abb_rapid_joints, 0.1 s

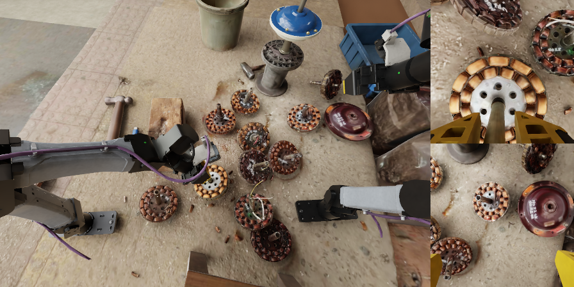R joints -12 76 97 -82 -5 -12, 275 -443 320, 48 -1 -88, 2 -100 2, 93. L joints -65 97 59 -16 19 -1, 127 1 105, -6 -64 -77, -93 -24 27, 24. Camera -82 -3 716, 45 -4 -89, -6 -100 2
T_ROB_R: MoveAbsJ [-11.7,76.3,96.8,-82.4,-5.0,-11.7], vmax, fine, tool0;
T_ROB_R: g_MoveTo 93.0;
T_ROB_L: MoveAbsJ [-65.1,96.6,59.0,-16.3,18.9,-1.3], vmax, fine, tool0;
T_ROB_L: g_MoveTo 23.9;

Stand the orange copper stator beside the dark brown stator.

T_ROB_L: MoveAbsJ [-65.1,96.7,59.1,-16.7,19.0,-1.5], vmax, fine, tool0;
T_ROB_L: g_MoveTo 0.0;
